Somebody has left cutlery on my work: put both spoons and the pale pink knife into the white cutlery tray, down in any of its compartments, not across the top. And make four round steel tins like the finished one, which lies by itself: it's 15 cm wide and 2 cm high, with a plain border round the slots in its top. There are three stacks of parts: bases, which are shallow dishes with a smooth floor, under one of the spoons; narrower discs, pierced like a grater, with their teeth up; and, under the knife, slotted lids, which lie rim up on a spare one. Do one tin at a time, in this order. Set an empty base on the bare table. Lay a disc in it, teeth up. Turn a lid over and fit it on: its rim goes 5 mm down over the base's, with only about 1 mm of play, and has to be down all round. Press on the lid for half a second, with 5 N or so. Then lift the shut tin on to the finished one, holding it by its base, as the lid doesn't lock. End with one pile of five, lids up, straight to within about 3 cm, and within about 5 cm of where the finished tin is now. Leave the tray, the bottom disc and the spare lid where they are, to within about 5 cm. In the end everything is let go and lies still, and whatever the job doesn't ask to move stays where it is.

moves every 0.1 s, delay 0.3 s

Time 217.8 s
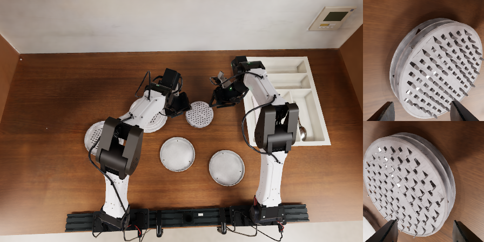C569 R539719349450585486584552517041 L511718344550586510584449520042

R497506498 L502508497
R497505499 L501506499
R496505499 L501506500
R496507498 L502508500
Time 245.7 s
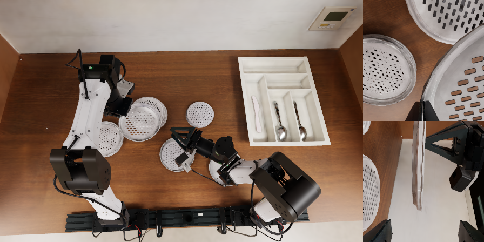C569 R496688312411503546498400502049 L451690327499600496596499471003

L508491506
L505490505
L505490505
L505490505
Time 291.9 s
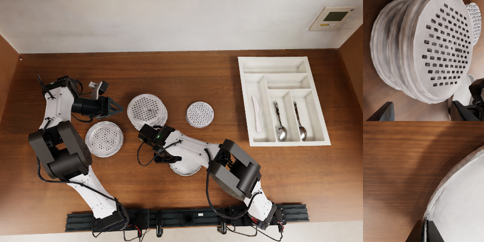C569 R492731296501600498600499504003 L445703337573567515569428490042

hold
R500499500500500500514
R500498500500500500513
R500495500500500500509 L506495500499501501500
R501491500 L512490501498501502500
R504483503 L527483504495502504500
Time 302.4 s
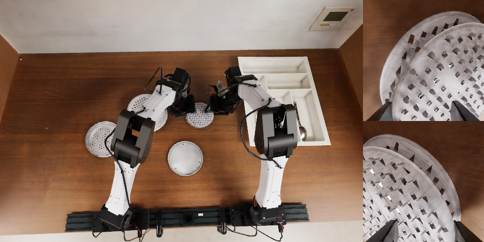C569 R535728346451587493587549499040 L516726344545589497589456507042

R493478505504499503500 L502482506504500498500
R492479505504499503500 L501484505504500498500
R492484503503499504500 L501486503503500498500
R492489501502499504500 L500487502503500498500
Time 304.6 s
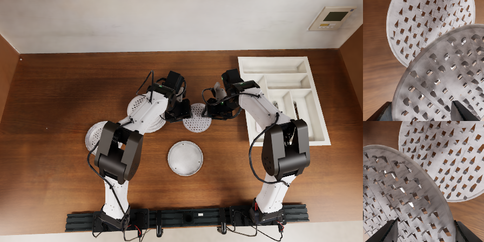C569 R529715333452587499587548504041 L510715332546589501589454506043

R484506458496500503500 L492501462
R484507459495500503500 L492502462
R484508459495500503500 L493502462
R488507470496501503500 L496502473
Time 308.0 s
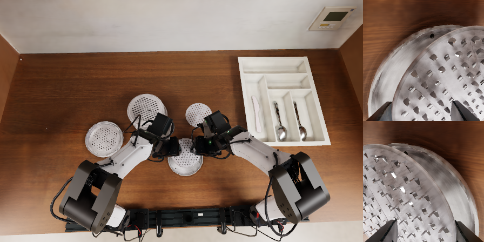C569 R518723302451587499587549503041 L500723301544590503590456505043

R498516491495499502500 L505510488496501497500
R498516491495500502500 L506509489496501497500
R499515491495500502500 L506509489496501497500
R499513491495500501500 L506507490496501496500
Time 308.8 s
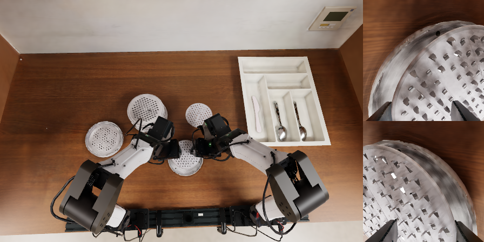C569 R518726301451587500587549504041 L500725300543590504590457505043

R498511493496499501500 L506506491496501496500
R499511493496499501500 L506505491496501496500
R499512493496500501500 L506506491496501496500
R499512492496500501500 L506507490496501496500
R500512492496499501500 L505507491496501496500
R500511493495499501500 L504506492496501496500
R502508495496499502500 L501503494496501496500
R503506497496499502500 L498501496496501496500
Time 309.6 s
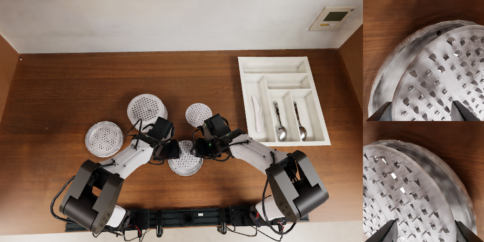C569 R518726300451587499587549503041 L500725299543590504590457505043

R506503498496500502500 L495499496496501496500
R508501500496500501500 L492498498497501497500
R512500503 L487497500
R514499506 L482496503
R517498509 L479493504
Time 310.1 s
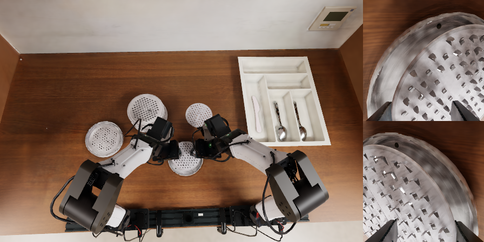C569 R519726298450586496587550502041 L500725298546589500589454506043

R521499510503501499500 L477493504502499503500
R522501512504502498500 L478497504501499504500
R522499511503502497500 L479499504501498505500
R524497509502502496500 L480500503501498506500
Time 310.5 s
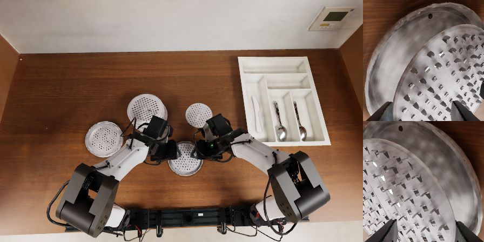C569 R519724297447584492584553502041 L499721297551586499586449505043

R522496510503502495500 L481502503501498506500
R518495513504502496500 L482505505501498506500
R516499513504503496500 L482508504501497507500
R516504512503503496500 L482509503500497507500
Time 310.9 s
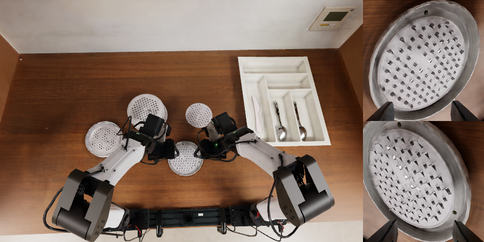C569 R522721297446584491584554502041 L498718297552585499585448503043

R516506511503503495500 L482509503500497507500
R516506511502503495500 L482509503500497507500
R516506511502503495500 L485509502501498507500
R515506512503504495500 L489508501500498505500
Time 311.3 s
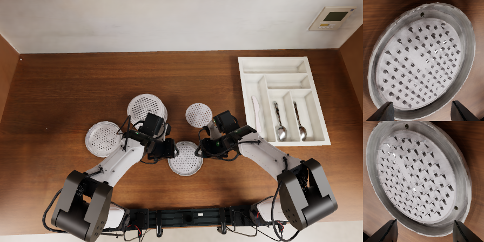C569 R522719297446584492584555504041 L497717297552585499585448504043

R512507509502503495500 L492506499500499504500
R509506506501502496500 L495505498
R506505504501501497500 L497504496
R504504502 L499504496
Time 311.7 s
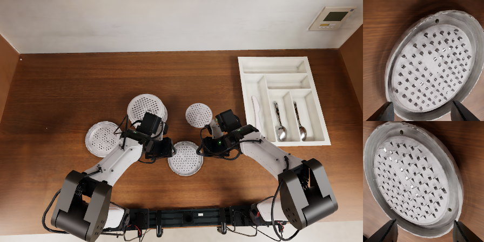C569 R525719299447585494585553503041 L494718299548588501588452504043

R501504500 L499503496
R500503500 L500502497
R500503499 L500502498
R500502499 L500501498
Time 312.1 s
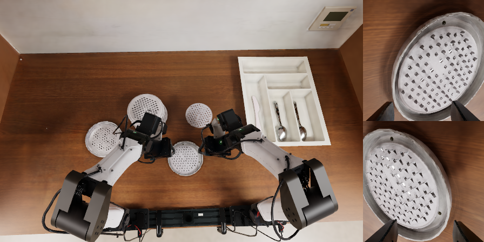C569 R526720300449586496586551503041 L494719299547588501588453505043

hold
hold
hold
hold
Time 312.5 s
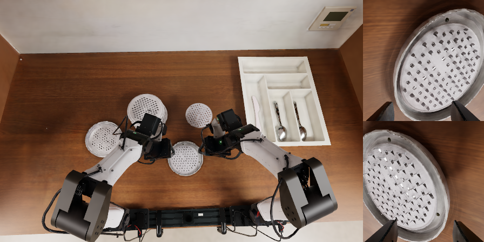C569 R526720300449586496586551503041 L493720298547589501588453505043

R498498500504496501500 L492498502501500501500
R495496500509492502500 L484496504502499502500
R491490501520483503500 L467491508504499505500
R487485499530475504500 L455487512507499508500
R484481497538468504509 L443484517509500511500
R482481495542464502509 L437480523511502513500
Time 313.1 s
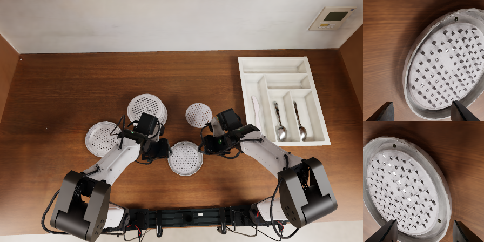C569 R525720303447585501584552512041 L488719298545589500589455508043

R482482495546462499505 L432477527511503514500
R481482495550460498500 L430476528511505516500
R481481496555461496500 L432478526509506516500
R480481495558461494500 L433480524506506516500
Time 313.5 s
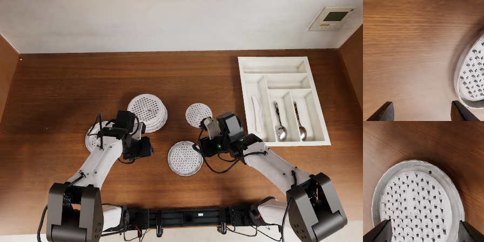C569 R519712306438576520570541559049 L468716301535594504593465512043

R481483494559465491500 L431482522503506515500
R481484494558468490500 L429484521500506515500
R482486494558473489500 L430485520499506514500
R482486495558476489500 L432485520498506514500
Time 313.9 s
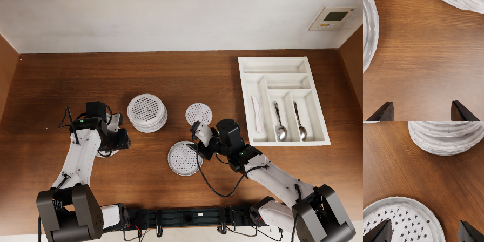C569 R511703309427556538540490591049 L446709306522597509597478511043

R482491495559479487500 L437486517497506513500
R481495495560482486500 L441487516496505511500
R481496495559486486500 L449489514496505510500
R482497494557490487500 L454491513496504508500
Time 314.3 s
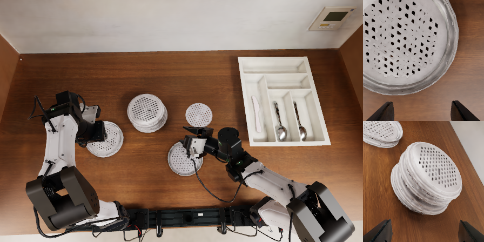C569 R503693312417528548517431570049 L425704311510599505599489509043

R486502493542493488500 L466494510497504507500
R490507492529496489500 L473496509498503505500
R494505492516497493500 L484497506498502504500
R495504492508497496500 L489498505499501503500
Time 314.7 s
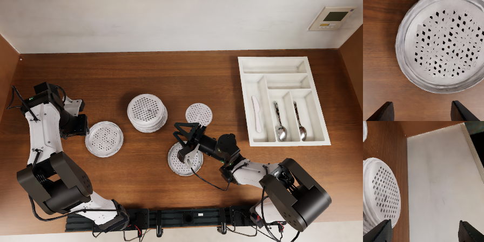C569 R497687314413504549505401516049 L411701315504600501600496507043

R496504493503498497500 L493499504
R496504493501498498500 L494499505
R497503492 L494499505
R497503493 L494499505
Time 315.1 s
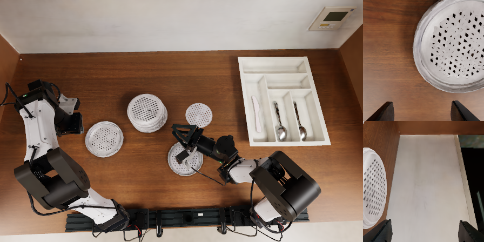C569 R497687314413502548499400502049 L408701315502600499600498506043

R498503494 L495500504
R499503496 L497501502
R500503497
R501503498
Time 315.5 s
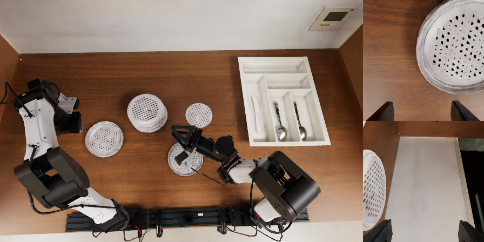C569 R496687313412502547499400501049 L407700316501600499600499505043

R501502498
hold
hold
hold
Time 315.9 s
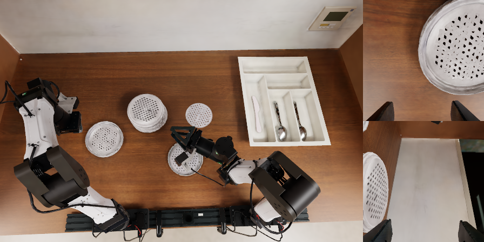C569 R496688312412503547498400502049 L407700316501600499600499505043

hold
L500505501
L500510501
L500523501
L501536500
L504547495497500498500
L505547492496500498500
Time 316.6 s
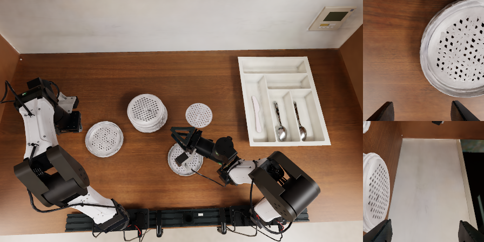C569 R496689312412503547498400502049 L406702318499600501600501506043

L506541491496500498500
L505533492497500498500
L505528492497500498500
L505524492497500498500
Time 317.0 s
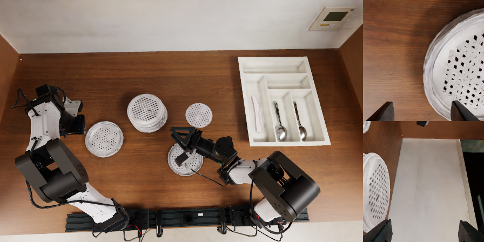C569 R496689312412503547498400502049 L406715318499600501600501505043

L505521492
L505517493
L505515493
L505515493
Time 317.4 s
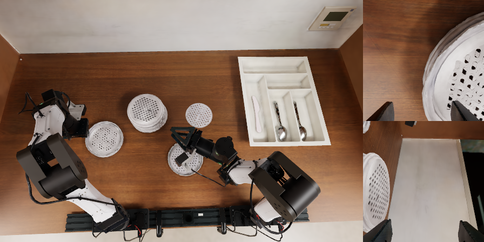C569 R496688312412503547498400502049 L406722318500600500600500506043

L505516492
L505516492
L505514492
L505512493
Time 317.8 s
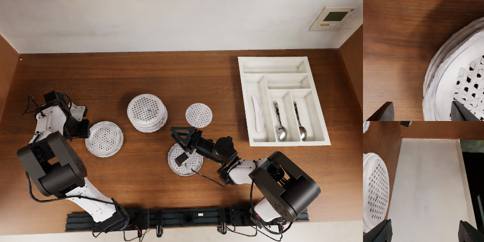C569 R496688312412503547498400502049 L406725318500600500600500506043

L505510493
L505509493
L505508492
L505508492
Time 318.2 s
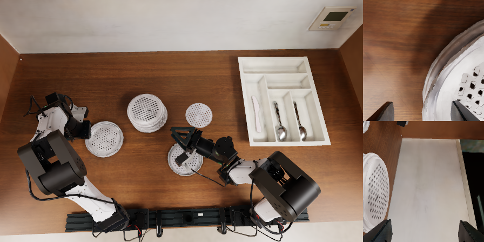C569 R496688312412503547498400502049 L406727318500600500600500506043

L505507493
L505507493
L504505495
L503504496
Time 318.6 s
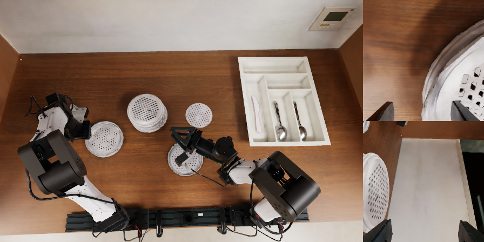C569 R496688312412503547498400502049 L406727318500600499600500506043

L503503496
L503503496
L503501496499500499460
L503499496499500499460
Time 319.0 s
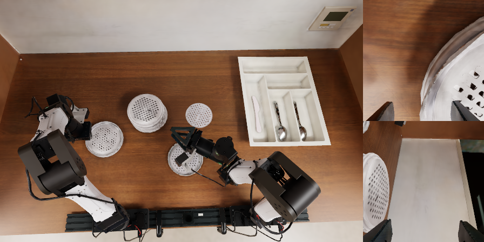C569 R496688312412503547498400502049 L406728317500600499600500506043

L500499496499500501483
L501500496
L502500496
L502499496
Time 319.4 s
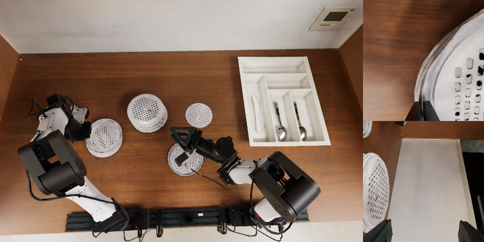C569 R496688312412503547498400502049 L406728317501600499600499505003

L502496496
L502492496
L503480497
L503468498
L505451505502502502498
L505435516506503504498
L513426523509505505498
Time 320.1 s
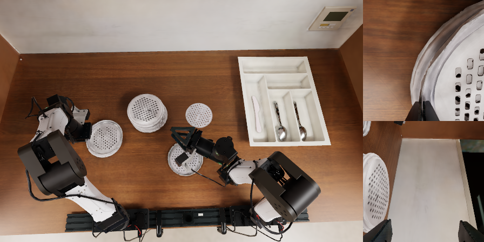C569 R496688312412503547498400502049 L408727313504600493600496506003

L524426525510506505498
L537431524509508504498
L545434524508508503498
L544444523508508503498
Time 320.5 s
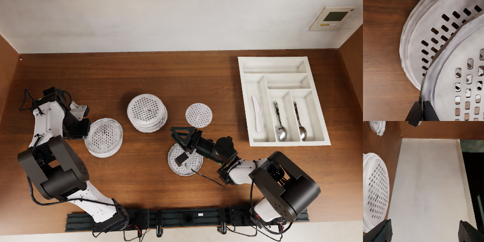C569 R496688312412503547498400502049 L413710315504600492600496500003

L540452521509506503498
L535459516508504502498
L536462515507504502498
L538464515507505502498
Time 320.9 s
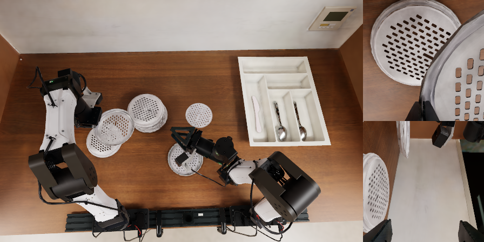C569 R496688312412503547498400502049 L428697321502600492599497487003

L535469514507504501498
L532476513506504501498
L528481511505503501498
L527485510504503500498
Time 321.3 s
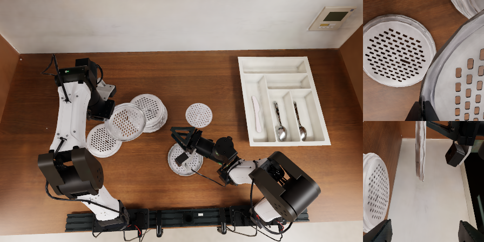C569 R496688312412503547498400502049 L440689324501600495598498479003

L521489508
L517493508502500500498
L515494507502500500498
L514495507
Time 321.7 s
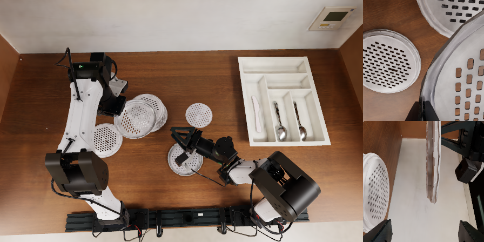C569 R496688312412503547498400502049 L448686326500600497596499473003

L513494506503501500498
L512494506503501500498
L510493505
L509496506
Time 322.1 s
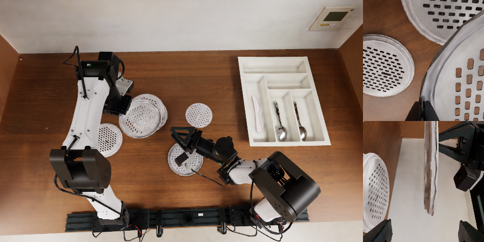C569 R496688312412503547498400502049 L451687327500600495596499472003

L509498506503500500498
L508497506503500500498
L506497504
L505497503
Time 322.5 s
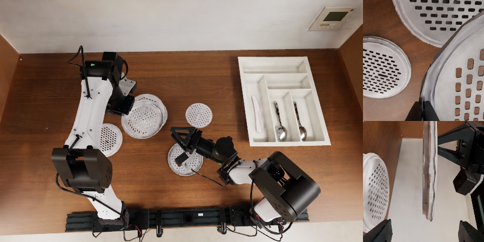C569 R496688312412503547498400502049 L453688328500600496596499470003

L504497502
L504497503
L504496502
L504496502
L502496502
L501496502
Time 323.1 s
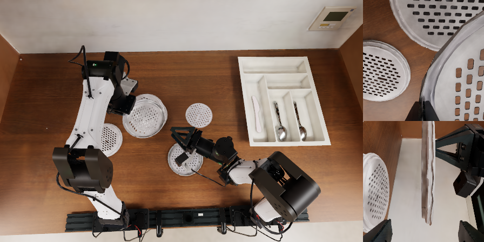C569 R496688312412503547498400502049 L454688328500600496595499470003

L500496503
L500497502
L500497502
hold
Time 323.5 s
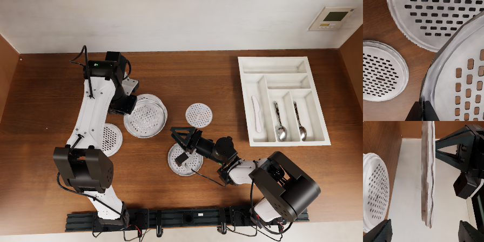C569 R496688312412503547498400502049 L454688328500600497596499471003

hold
hold
hold
hold
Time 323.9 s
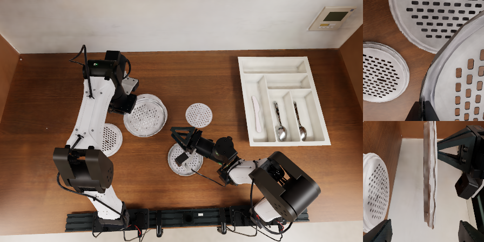C569 R496688312412503547498400502049 L454687329500600498596499471003

R497500502
R494500503
R486501507
R479501510
R482501512
R485502513
R486502513
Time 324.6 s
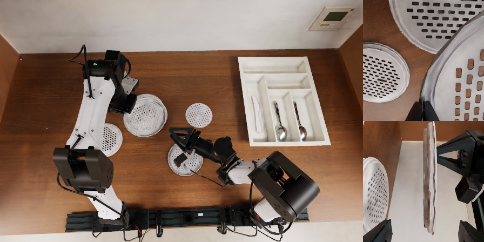C569 R492688312411502545498400502049 L454687329500600498596499471003

R486503512
R488503511
R489503511
R489503511
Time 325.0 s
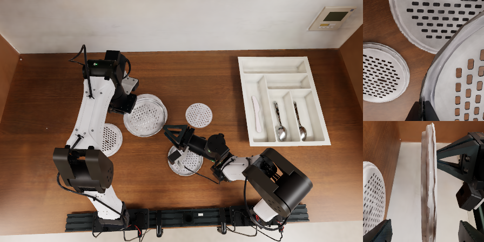C569 R488688314411502545498400502049 L454687329500600498596499471003

R488503510
R491503508
R492503508
R492503509
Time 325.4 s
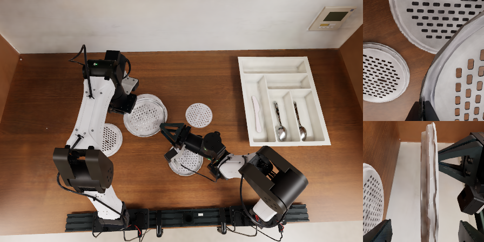C569 R486688315411502545498400502049 L454687329500600498596499471003

R493503508
R495503507
R496503506499501500460
R496503506499501500460
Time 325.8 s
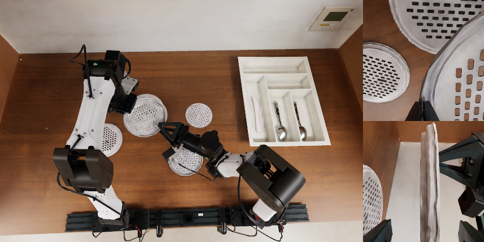C569 R484688316411502546498400502049 L454687329500600498596499471003

R496503506500501500473
R496504506500501500488
R497503506500501500489
R499502505500501499489 L502501499
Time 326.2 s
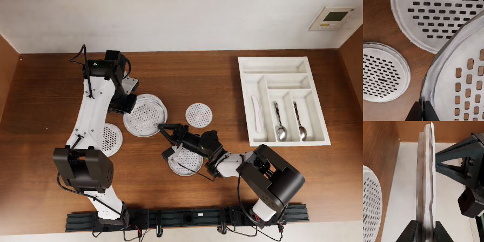C569 R484688316411502546499400502012 L454687329499600498596500471003

R500501503 L503501499
R500501503 L504501498
R500501503 L504501498
R500501503 L504501498
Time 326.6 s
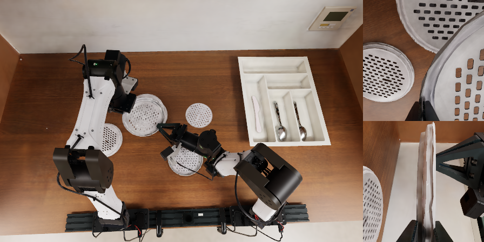C569 R483689317411502545499400502012 L453687329497600499596502471003

R501500502 L504501498
R501500502 L505501498
R501500502 L505501498
R501500502 L505501498
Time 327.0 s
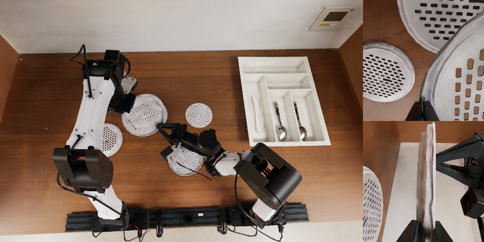C569 R483689317411502545498400502012 L453687329497600499596502471003

R501500502 L504501498499500498520
R501500502 L505501498499500498520
L503501498499500499513
R501497498 L497501500
R501497498 L497501500
R501498499 L497501500
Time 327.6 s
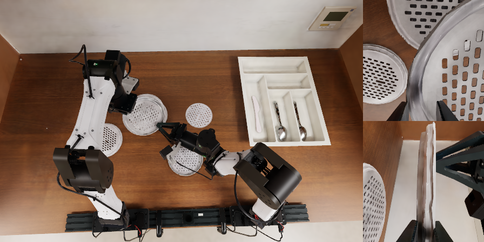C569 R483690318412504547497400503012 L455687329501600498596499471022

R501498498 L496497500502500501500
R501498498 L496494501503500501500
R503500497 L493488502506500500500
R506502495 L490481503509500499500
R513508491497498501490 L485480506511500498500
R518514487494498501490 L479481509511500498500
R522512487479495507490 L478486508508500500500
R521506486466492513490 L480490507507500501500
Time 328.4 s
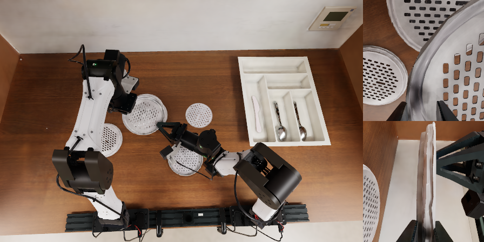C569 R484688317412500547500400500012 L455684330503600503595498470022

R521499485450489520490 L487490506506501501500
R519494481439486524490 L489491504505500501500
R519495479430486525490 L491491503505500501500
R518498477425485524490 L491491503505500502500
